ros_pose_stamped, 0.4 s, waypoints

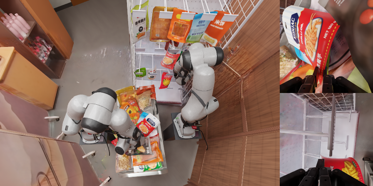R 506 -405 111, 31 -9 -95, -95 4 -32, 2. L -43 29 53, 52 -32 -80, -67 43 -61, 13. Camera -244 9 1275, 42 -3 -91, -5 -100 1
right_pose: {position: {x: 0.5058, y: -0.4050, z: 0.1109}, orientation: {x: -0.677, y: 0.717, z: -0.141, w: 0.083}}
right_gripper: {position: 0.0019}
left_pose: {position: {x: -0.0432, y: 0.0287, z: 0.0532}, orientation: {x: -0.457, y: 0.830, z: -0.278, w: 0.158}}
left_gripper: {position: 0.0126}

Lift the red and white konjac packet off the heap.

right_pose: {position: {x: 0.4982, y: -0.4020, z: 0.1167}, orientation: {x: -0.674, y: 0.720, z: -0.140, w: 0.087}}
right_gripper: {position: 0.0015}
left_pose: {position: {x: -0.0430, y: 0.0286, z: 0.0532}, orientation: {x: -0.457, y: 0.830, z: -0.278, w: 0.158}}
left_gripper: {position: 0.0003}
